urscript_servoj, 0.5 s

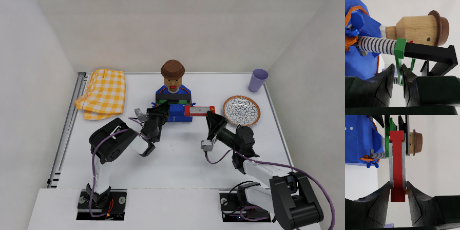R joints 14 66 14 51 -36 -90, 318 -153 188, 64 77 -3, 5 0 100, 31. L joints -41 118 42 81 -35 -87, 419 32 144, 99 -10 7, -7 0 100, 17. Camera -139 -17 935, 53 2 -85, 1 -100 -2
servoj([0.2449, 1.1605, 0.2469, 0.8829, -0.6332, -1.5732]) # right
rq_move(172) # right
servoj([-0.7182, 2.0612, 0.7343, 1.4222, -0.6085, -1.5181]) # left
rq_move(211) # left

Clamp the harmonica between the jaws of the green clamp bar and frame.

rq_move(255) # right
servoj([-0.7181, 2.0619, 0.7343, 1.4347, -0.6079, -1.5112]) # left
rq_move(252) # left
